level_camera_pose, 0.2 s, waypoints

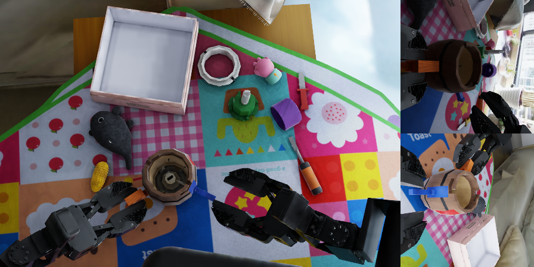R 44 1016 129, -76 52 39, 45 0 89, 37. L -124 1049 121, 73 47 49, 56 -1 -83, 16. Camera 1115, 0 97 23, 100 0 0
R511754282424552539545500589037 L469762280573547549556499417016

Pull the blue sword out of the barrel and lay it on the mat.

R511756280423551538544500590036 L469762280573547549556499417000
